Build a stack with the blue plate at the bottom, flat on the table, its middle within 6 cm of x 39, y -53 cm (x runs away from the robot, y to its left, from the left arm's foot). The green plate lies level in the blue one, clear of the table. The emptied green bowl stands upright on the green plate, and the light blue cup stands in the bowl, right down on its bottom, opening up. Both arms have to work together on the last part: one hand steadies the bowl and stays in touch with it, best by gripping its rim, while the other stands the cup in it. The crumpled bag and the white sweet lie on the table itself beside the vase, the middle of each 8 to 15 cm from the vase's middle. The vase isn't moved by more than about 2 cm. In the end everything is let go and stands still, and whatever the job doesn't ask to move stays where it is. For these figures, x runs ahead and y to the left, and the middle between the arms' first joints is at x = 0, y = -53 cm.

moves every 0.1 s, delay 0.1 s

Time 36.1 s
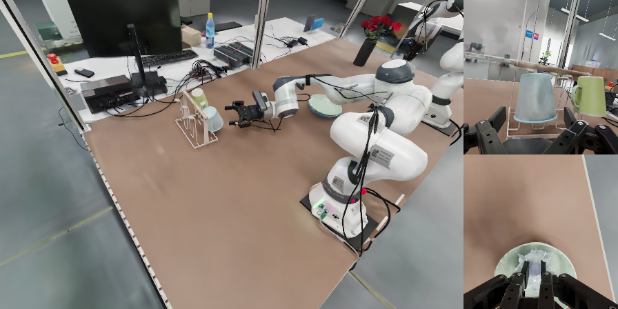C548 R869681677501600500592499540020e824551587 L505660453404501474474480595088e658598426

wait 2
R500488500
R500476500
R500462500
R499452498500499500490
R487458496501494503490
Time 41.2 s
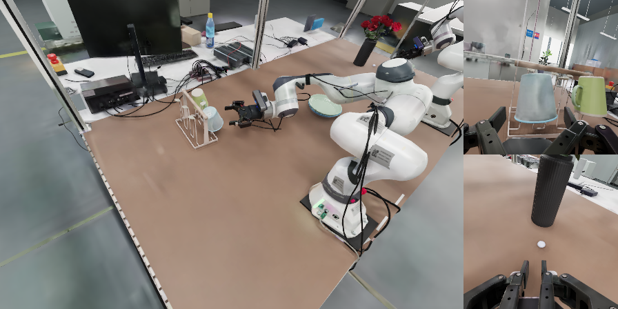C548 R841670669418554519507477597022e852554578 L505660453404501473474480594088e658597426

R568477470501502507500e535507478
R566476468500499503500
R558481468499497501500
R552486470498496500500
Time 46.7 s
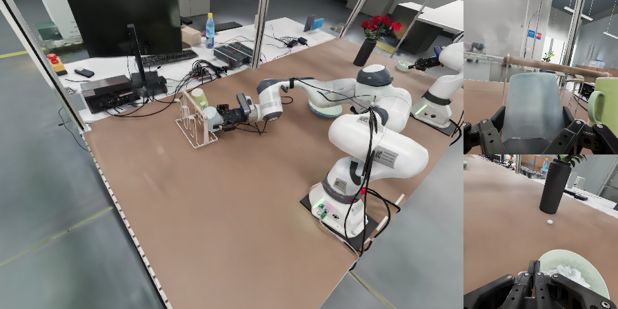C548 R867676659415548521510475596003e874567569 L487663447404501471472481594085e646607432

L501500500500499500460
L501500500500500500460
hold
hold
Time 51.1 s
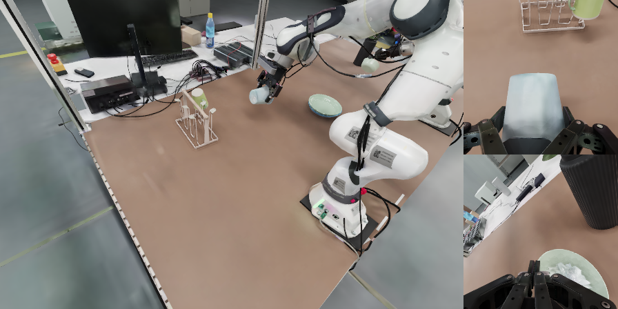C548 R761655636436558550576557531003e806523536 L555652483477597491453497588085e622533399

R509496535487500524497 L566491549523500454490
R518503543479499533497 L566490547522501455490
R525508550473499539497 L568487544523501455490
R530512555470499543497 L568483542523501456490
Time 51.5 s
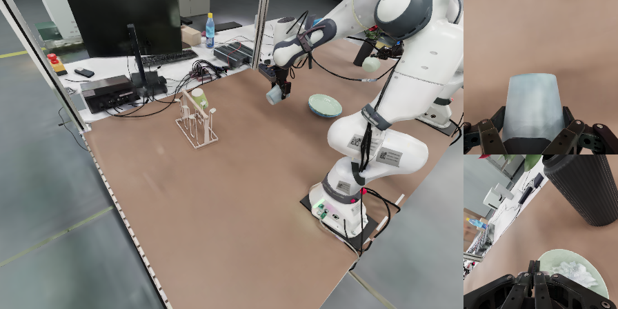C548 R769654641426551543563575519003e814526545 L581654494528595512455502589085e613531397

R525512553472499541497 L569476537524500457490
R519510548475498537497 L569470532524500458490
R512507541478497533497 L568468527522500460490
R508502536480496530497 L567469522521500463490
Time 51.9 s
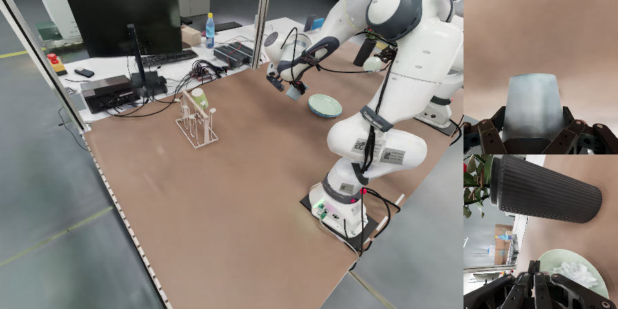C548 R780658652412533535533594495003e833535564 L608646501569566529459503591085e610532398

R505498530484496525497 L557475521518499469490
R504496525487496521497e527536531 L548480521515498475490
R500494518492496515497e517525522 L531489520511497483490e495509515
R497493512495495510497 L517495520508496488490e494509514
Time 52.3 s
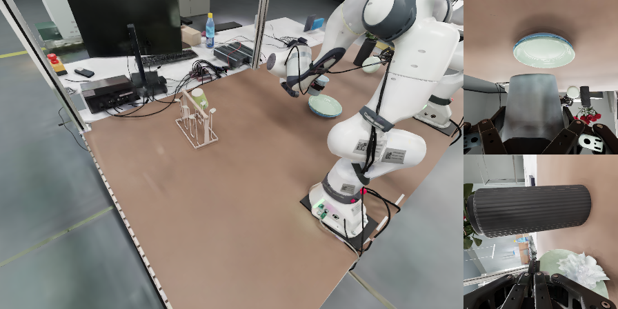C548 R783660658408520533515597482003e842543573 L630639504586538535462501593085e610533400

R493493508497494507497 L501498518506496493490
R491492506498494505497 L489498516504496496490
R486490501498494505497 L483499515503495498490
R482489497498494505497 L482499515502495499490
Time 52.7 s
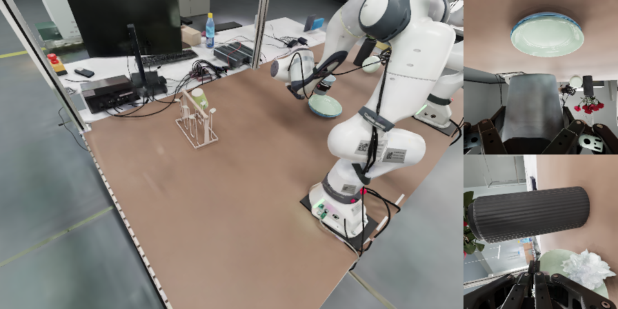C548 R783660658407518532512597481003e843545575 L635638504588532536462500593085e609533401

R477488491498496504497 L484500515502495499490
R473487486499496503497 L485500515502496499490
R473486484499497503497 L487501513502497499490
R476485485 L490502511
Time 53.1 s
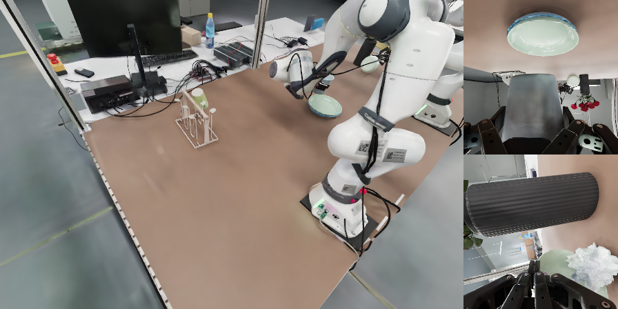C548 R777659655405516528511597480003e842545575 L632638506587531539459499591085e609534402

R484485490 L495502508
R491485496 L499502505
R495486499 L502501502
R496486501 L502500500
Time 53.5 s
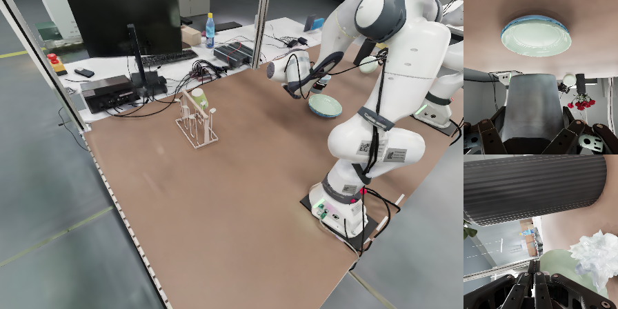C548 R774658652405516526511597479003e841544575 L630639509587530540459498591085e608535403

R496487501 L501499499
R496488501 L500498498
R496489501 L500498498
R497491500 L500498498
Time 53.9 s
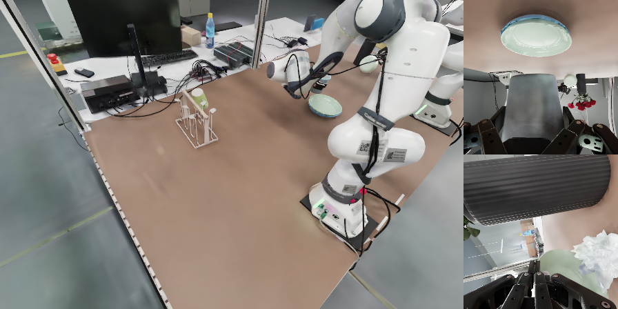C548 R773657653405516527510597480003e840543574 L631639509587530540459498591085e608535404

R499494500 L500498498
R501497500 L500498498
L500498498
L500498498
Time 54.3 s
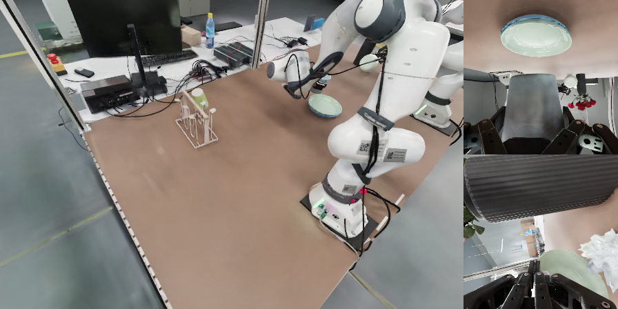C548 R773655653405516527510598481003e839542573 L631639509587530540459498591085e608535404

L500498498
L500498498
R499502501 L500498498
R498502500 L500499498
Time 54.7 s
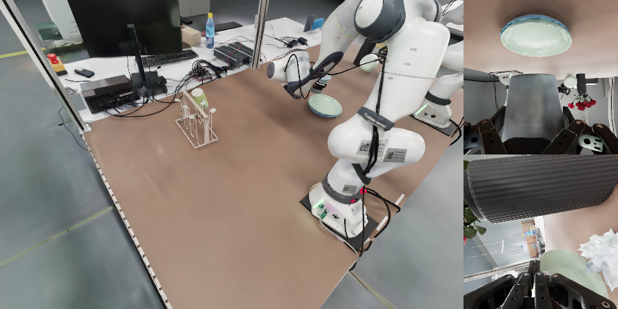C548 R773655653405515528510598481003e839542572 L630638509587530540459498591085e608535403

R499502501 L500499498
R499502501
R500502501 L500500498
R500502501 L501500498
R500502501
R500502501
R500502501
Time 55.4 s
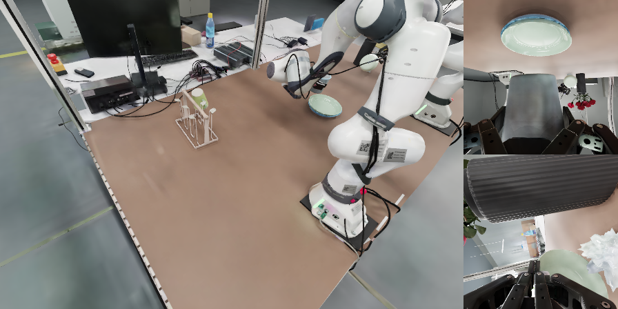C548 R773655653405515528510598481003e839542572 L630638508587530540459498591085e608535403

R500502501
R500502501
R500502501
hold
hold
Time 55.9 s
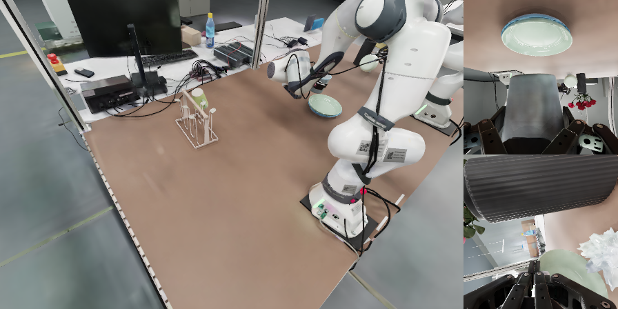C548 R773655652405515527510598480003e840542573 L631638508587530540459498591085e608535403

hold
R501500502
R501500502
hold
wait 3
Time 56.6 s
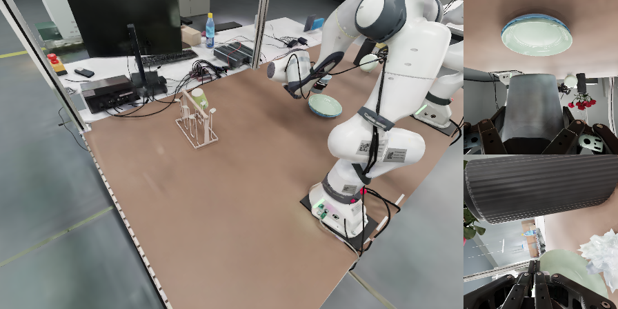C548 R773655653405515527509598480003e839542573 L631638508587530540459498591085e608535403

hold
R497492497
R493484494
R487479488502499500497
R483476481504498500497
R471477463510495501497
R461480446515493501497
R451486430521490503497
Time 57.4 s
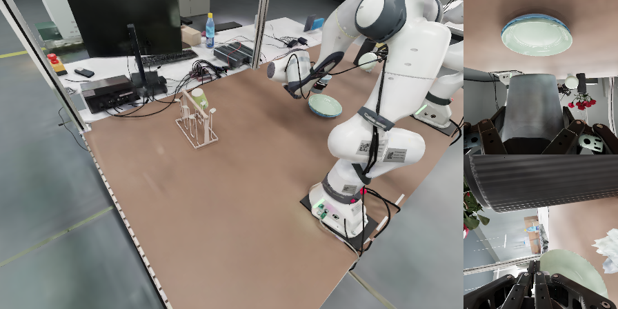C548 R766651648403510523507599489003e838541572 L631638508587530540459498591085e608535403

R445490422525488503497
R443493419529485504497
R442495421531483505497
R441497422533481507497e480506515
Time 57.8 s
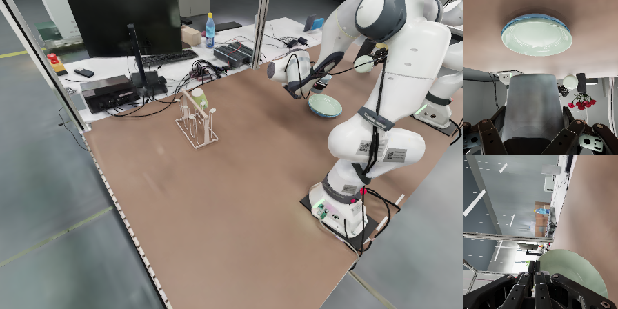C548 R749649626401500510502598518003e835541573 L631638508587530540459498591085e608535403

R441499421535478508497e479511520
R441502419536475509497
R443504419537473510497
R445504421538472511497
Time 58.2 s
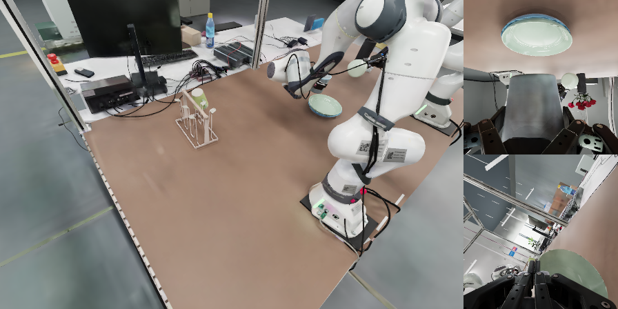C548 R730649603401493486487585551003e828544578 L631638508587530540459498591085e608535403

R445503424539470512497
R445505425539469511497
R444507425540468511497e453505507
R444509424540467511497e447501500
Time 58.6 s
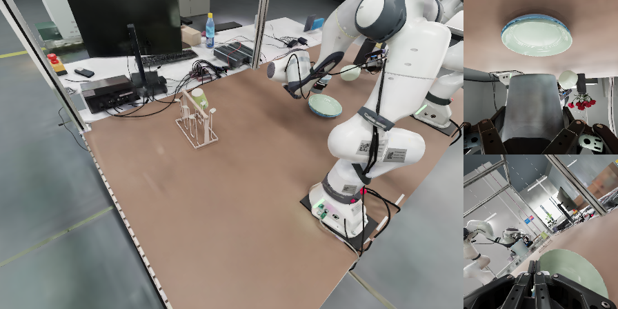C548 R713649581411493456460556572003e819547583 L631638508587530540459498591085e608535403

R445510423540466510497
R447511422539465510497
R449510423539465510497
R451511425537466510497
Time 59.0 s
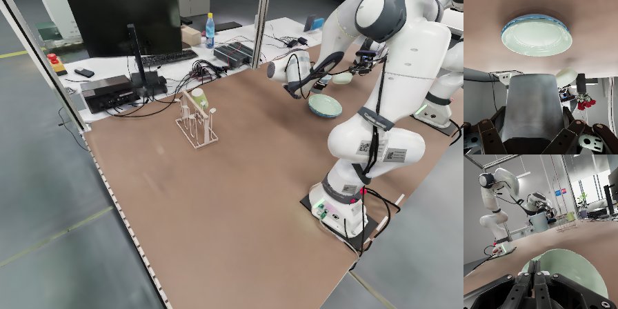C548 R695652557431507428431522569003e803547582 L631638508587530540459498591085e608535403

R453512427536468509497
R455515427534469509497
R457517426533470509497
R463519431529473508497
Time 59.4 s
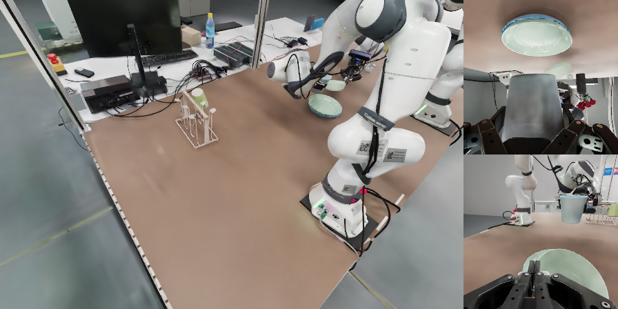C548 R680656534455529416411494546003e788547575 L631638508587530540459498591085e608535403

R466522436526476507497
R475524453519482505497
R482527468514486504497
R490530487507492500497e480522508
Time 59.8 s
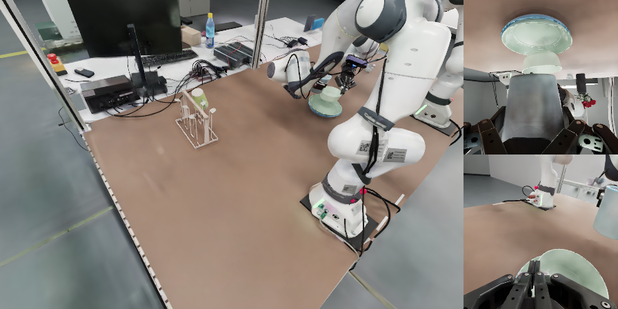C548 R671661515471546416405480522003e776548569 L631638508587530540459498591085e608535403

R495532499503496498497e485526516
R497529505500499497497
R498524505499500497497
R498519503
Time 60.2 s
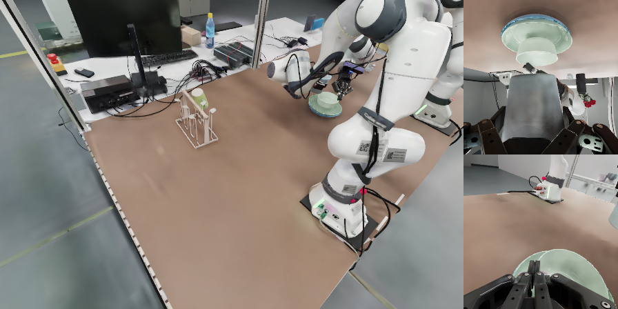C548 R670670515473548416404480519003e772553571 L631638508587530540459498591085e608535403

R498514501
R499509500
R500505499502499499497
R500503499503498499497
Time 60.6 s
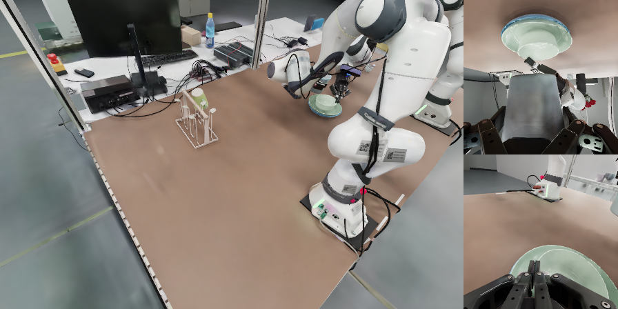C548 R669672515473547416404481520003e771557574 L631638508587530540459498591085e608535403

R501503499503498499497
R501503499503498499497e500501501
R501503499503498499497e500501501
R500502499
hold
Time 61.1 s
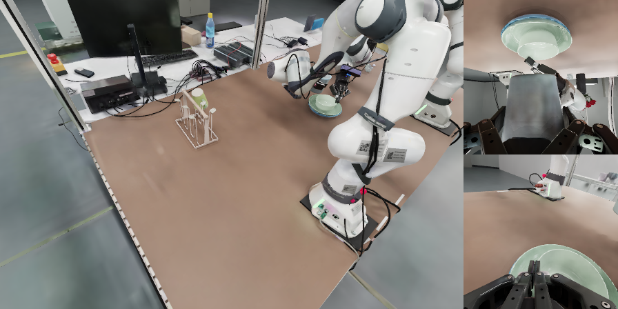C548 R669673515475549416404480518003e771557574 L631638508587530540459498591085e608535403

hold
hold
hold
hold
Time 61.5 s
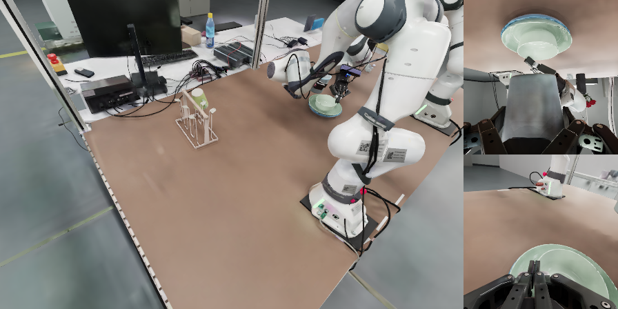C548 R669673515475549417403481518003e771557574 L631638508587530540459498591085e608535403

hold
hold
hold
hold
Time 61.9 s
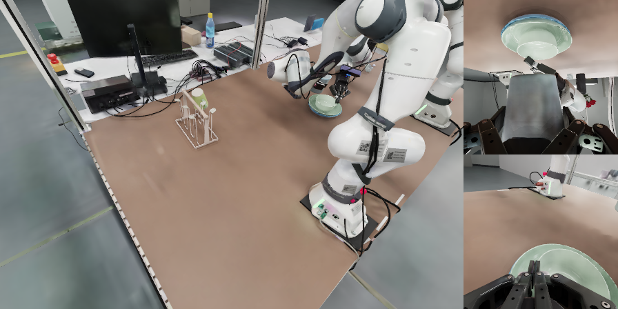C548 R669673515475549417403481518003e771557574 L631638508587531540459498591085e609535403

hold
L511504504
L523508509
L543519517
L558528526
L561543530
L557555530502499498490
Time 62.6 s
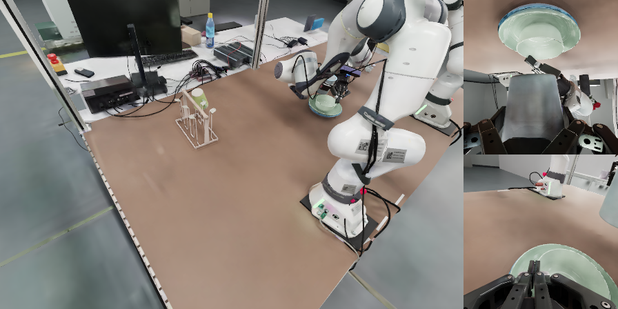C548 R669673515475549417403481518003e771557574 L645643512587532538460499592085e612538407

L539556526503499498490
L522553522503499499490
L508544519503498499490
L502536516503497499490
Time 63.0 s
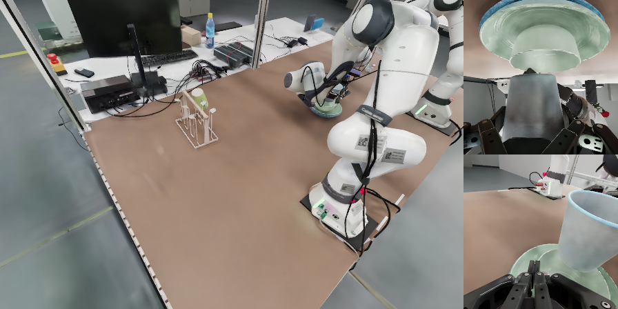C548 R669673515475549417403481518003e771557574 L657659516587532537461499592085e617545416

L502531514503497498490
L503530511503498498490
L503529510503498498490
L501528509503498498490
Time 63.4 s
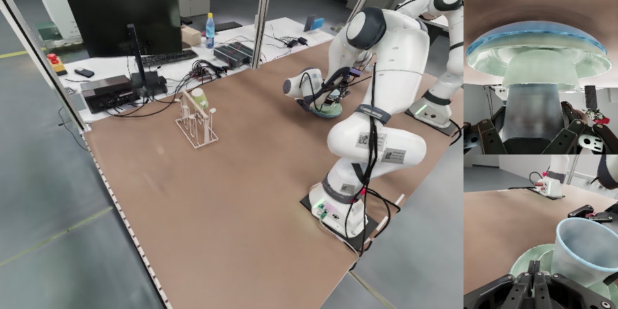C548 R669673515475549417403481518003e771557574 L658667518587533537461499592085e619551421

L500520509503497497490e493517514
L499512508503497497490e492512510
L498506507503497497490
L496505505503497498490
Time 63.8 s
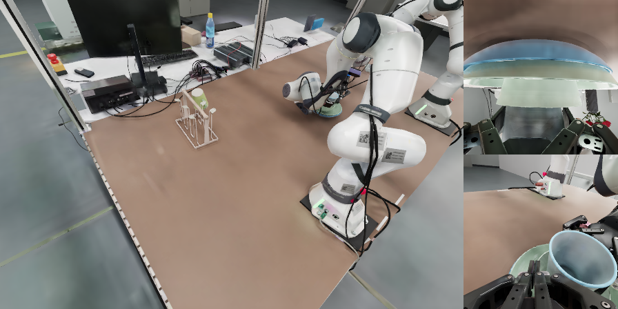C548 R669673515475549417403481518003e771557574 L659671519587532537461499592085e618555424

L496504504503498498490
L496504504503498498490
L497504504502498498490
L498504503
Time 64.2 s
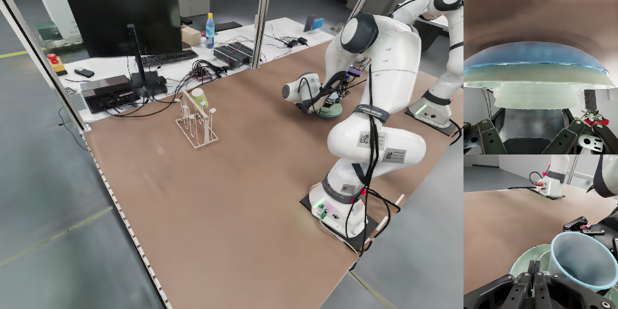C548 R669673515475549417403481518003e771557574 L658672520587530539460498591085e617555424

L499503501
L500502499
L500502499
L500502499
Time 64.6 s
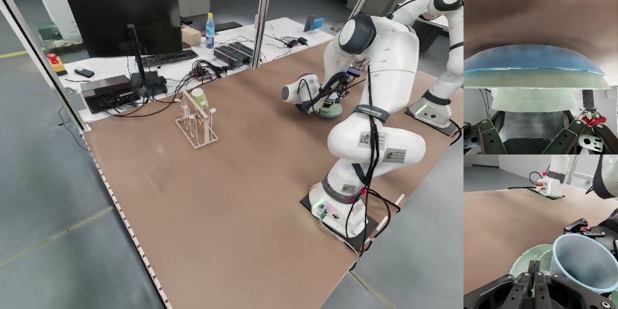C548 R669673515475549417403481518003e771557574 L658672520587529540459497591085e617556425

L500502499
L500502499
L500502499
L500502499
L500502499
L500502499
L500502499
L500502499
hold
L500501499
L500501499500500501514
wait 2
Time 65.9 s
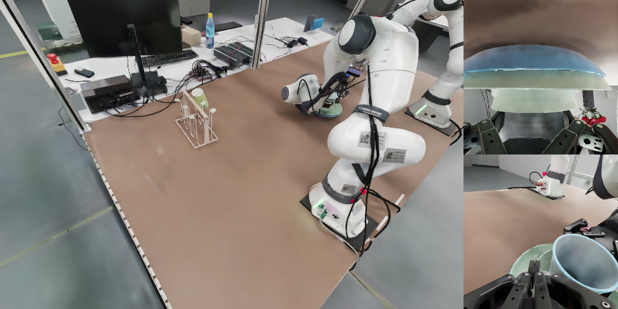C548 R669673515475549417403481518003e771557574 L658672520587529540459497591086e617556425

hold
L500496501
L500495501
L500495501
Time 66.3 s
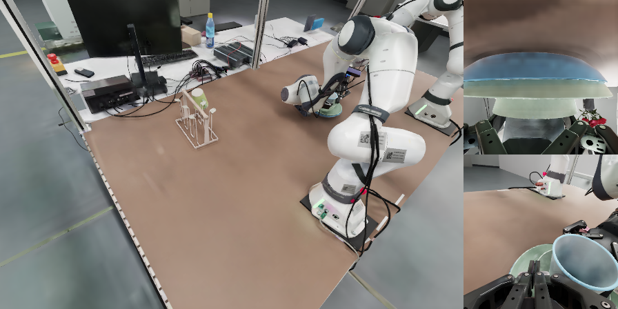C548 R669673515475549417403481518003e771557574 L658673520587529540459498591088e617557425

L501495501
L501494501
L501495501
L501495501
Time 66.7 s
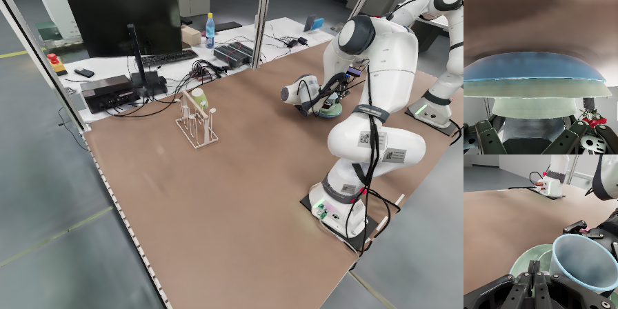C548 R669673515475549417403481518003e771557574 L658673520587530540459497591088e617557425

L492492496
L483489492
R500500500 L470482485
R500501501e503504506 L462475477
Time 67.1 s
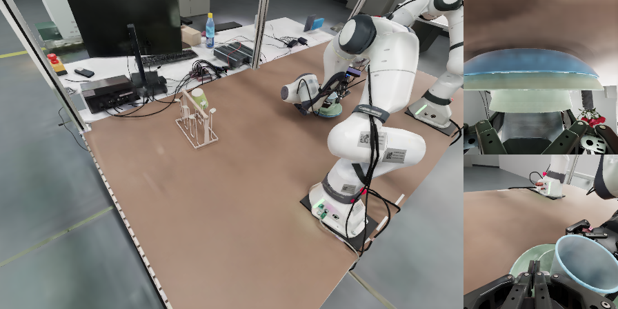C548 R669673515475549417403481518003e771557574 L655672521586531541458496591088e616555424

R502501500500500500514e504504507 L458465472
R504501500500500500511 L457458469498501497500
R507493501499501499511 L460454469498501496500
R509486504 L465452470497501496500
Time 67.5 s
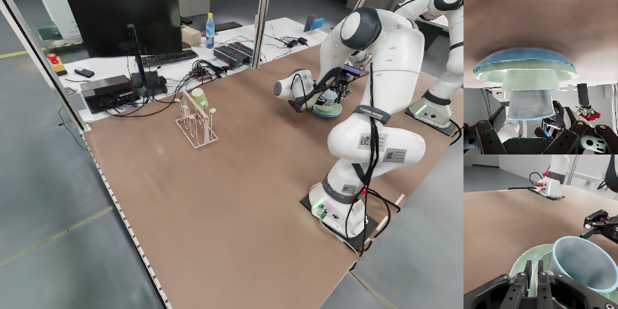C548 R670672515475549416404481518015e772557575 L641663516585531541458494591088e613549419

R513474511 L475459474497501496500
R517464518 L483467477497501497500
R521459524 L493479482497502497500
R524458528503499498500 L499489485497502497500
